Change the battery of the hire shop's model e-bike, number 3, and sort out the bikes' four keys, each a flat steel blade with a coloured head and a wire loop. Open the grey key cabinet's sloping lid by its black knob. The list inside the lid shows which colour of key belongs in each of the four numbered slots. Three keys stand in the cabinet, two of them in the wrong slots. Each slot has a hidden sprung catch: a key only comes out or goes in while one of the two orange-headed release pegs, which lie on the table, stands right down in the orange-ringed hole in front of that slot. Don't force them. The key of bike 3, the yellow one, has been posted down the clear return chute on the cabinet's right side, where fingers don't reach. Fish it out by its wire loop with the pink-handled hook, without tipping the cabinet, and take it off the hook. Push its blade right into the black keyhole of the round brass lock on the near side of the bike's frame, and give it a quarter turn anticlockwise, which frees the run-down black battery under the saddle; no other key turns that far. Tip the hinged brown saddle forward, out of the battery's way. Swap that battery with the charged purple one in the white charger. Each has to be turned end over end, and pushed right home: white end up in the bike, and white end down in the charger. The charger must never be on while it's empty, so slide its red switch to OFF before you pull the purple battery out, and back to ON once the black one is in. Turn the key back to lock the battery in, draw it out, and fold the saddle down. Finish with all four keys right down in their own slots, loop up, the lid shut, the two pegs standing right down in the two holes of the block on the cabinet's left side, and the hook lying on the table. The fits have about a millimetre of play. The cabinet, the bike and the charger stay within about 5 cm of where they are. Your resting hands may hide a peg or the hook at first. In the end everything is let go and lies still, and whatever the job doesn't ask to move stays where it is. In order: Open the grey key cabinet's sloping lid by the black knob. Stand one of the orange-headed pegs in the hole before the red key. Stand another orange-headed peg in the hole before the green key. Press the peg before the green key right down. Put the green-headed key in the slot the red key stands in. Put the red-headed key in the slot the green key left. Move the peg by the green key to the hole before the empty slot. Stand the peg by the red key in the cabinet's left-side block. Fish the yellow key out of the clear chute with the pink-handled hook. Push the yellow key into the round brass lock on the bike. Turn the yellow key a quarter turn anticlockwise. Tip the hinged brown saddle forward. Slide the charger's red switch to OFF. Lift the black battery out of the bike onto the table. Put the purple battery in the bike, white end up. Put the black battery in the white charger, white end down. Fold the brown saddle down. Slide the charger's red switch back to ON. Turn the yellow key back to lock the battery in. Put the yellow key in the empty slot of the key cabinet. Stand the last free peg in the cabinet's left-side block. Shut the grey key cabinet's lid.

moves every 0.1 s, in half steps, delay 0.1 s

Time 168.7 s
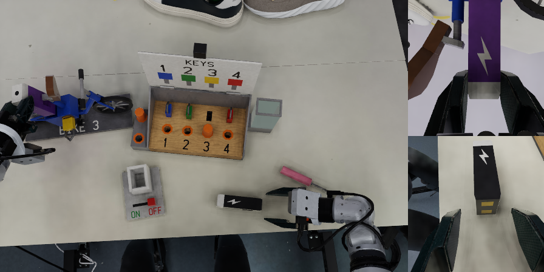C574 R535703267413548508510502599049e570661222 L414669315504548587405528489026e413645230

L486500497
L484500497
L484498497
L488500499
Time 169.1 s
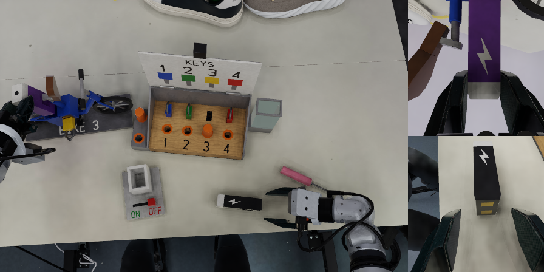C574 R535702267413548508510502599049e570661222 L413669315503548588404527489026e413645230

L492500500
L494500500
hold
hold
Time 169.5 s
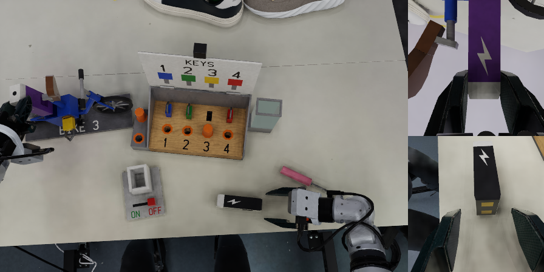C574 R535702267413548508510502599049e570661222 L412669315502548588404526488026e413645230

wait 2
R482510503
R466518504
R454528504500498500500
R450532501
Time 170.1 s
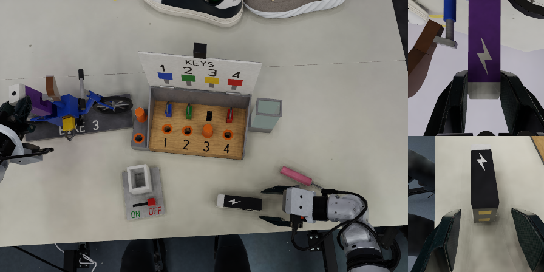C574 R532704268413548509510501599049e570662223 L412669315502548588404526488026e413645230

R466522500
R486514497
R496506496498498498460
R498504498500498498460
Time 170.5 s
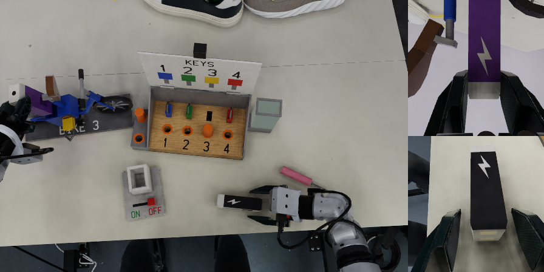C574 R527706268413548508510501600042e569665224 L412669315502548588404526488026e413645230

R498504498500498498465
R498504498500498500475
R498504498498498500475
R500504498498500500475
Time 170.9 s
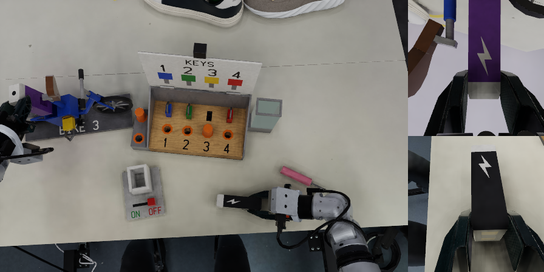C574 R526707268413548507509501600026e568665224 L412669315502548588404526488026e413645230

R502504498 L502504498498498500490
L504508498
R500502498 L506514498
R500502498 L508518500
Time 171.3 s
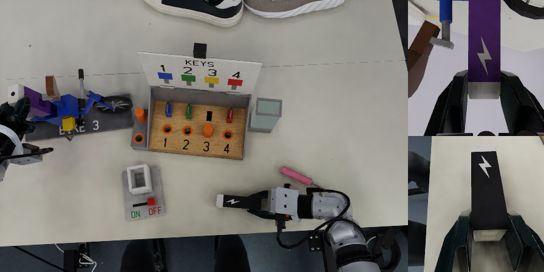C574 R526707268413548507508500600026e568665224 L411670315500549587404525486026e413645230

R500490498 L508516500
R500480498 L508514500
R500474500 L506508500
R500470504 L508510500
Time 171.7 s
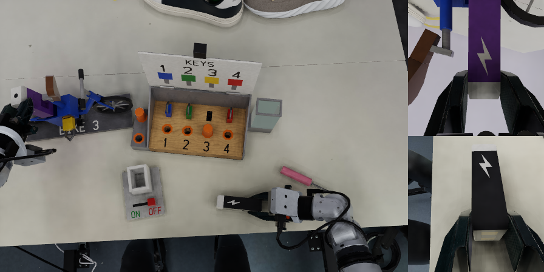C574 R527706267413549507509503600026e569664223 L412671315500548588404526486026e413645230

R496466508506500502490 L508510500
R496468508506500502490 L508512500
R495468510506500504490 L508514500
R495468510506500504490 L508516498
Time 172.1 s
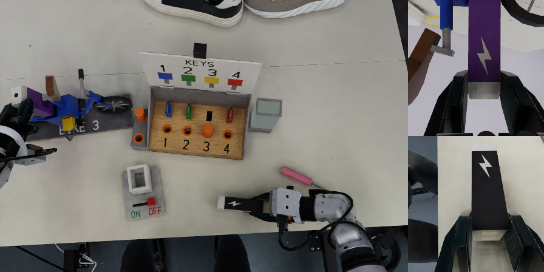C574 R527703267414550506509504599026e570661223 L412671315500548588404526486026e413646230

R497472510506498502490 L508516498
R498480508506498502490 L506514498
R498484508506500502490 L508516496
R498484508506500502490 L506516496
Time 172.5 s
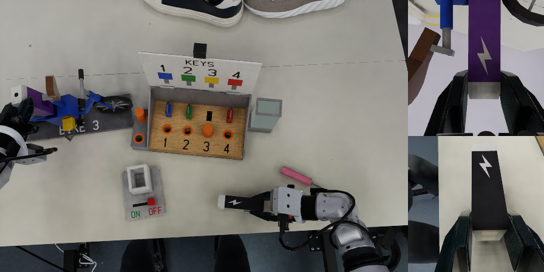C574 R527701267414550506509504599026e571660223 L412671316499547588404526486026e413646230

R496486508506500504490 L508516496
R496486508506500504490 L508514496
R498488508 L506514496
R498492504 L506514496
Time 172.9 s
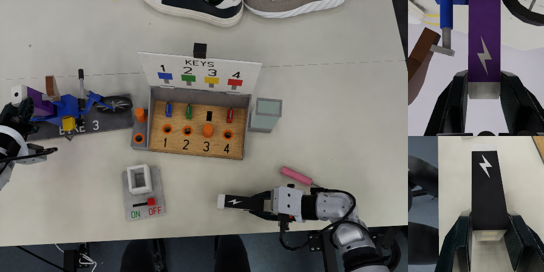C574 R527700268413549507509503600026e571659223 L412671316499547588404526486026e413646230

R498496502 L506512498
L504510498
L504510498
L504510498
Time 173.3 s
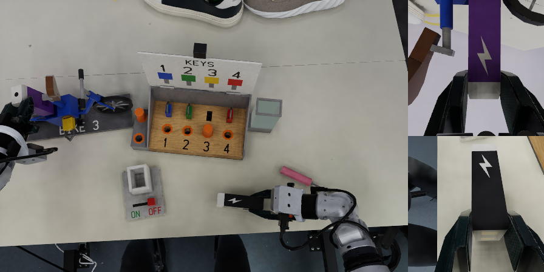C574 R526700268413548507509501600026e571659223 L412671316499547589404526486026e413646230

L504510496
L504510496
L504510498
L504510498
L504510496
L504510496
L502498496
L498486496
L498488496
L492486500
L490486499
L490486501
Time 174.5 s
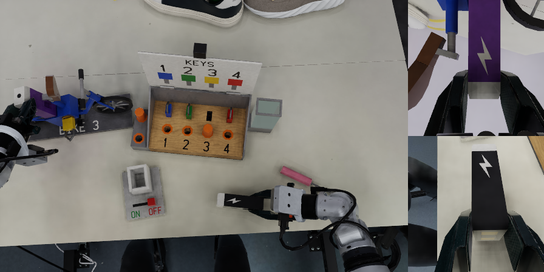C574 R526700268413548507509501600026e571659223 L413672315502549587404526487026e413645230

L492486502
L492486500
L492488502
L494490502
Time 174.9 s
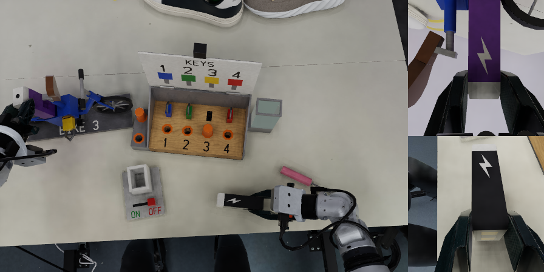C574 R526700268413548507509501600026e571659223 L413671315501550587404526486026e413645230

L498490504
L498490504
L498492504
L498494502
L500496502
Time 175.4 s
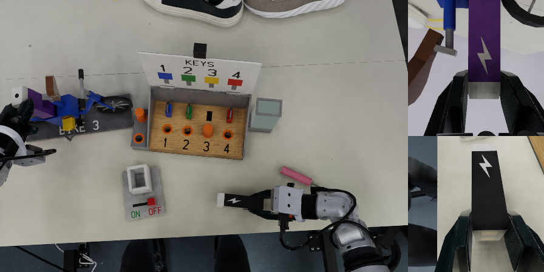C574 R526700268413548507509501600026e571659223 L412671315501550587404526486026e413645230

hold
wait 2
L502498498
L502496496498500498490
L502502496
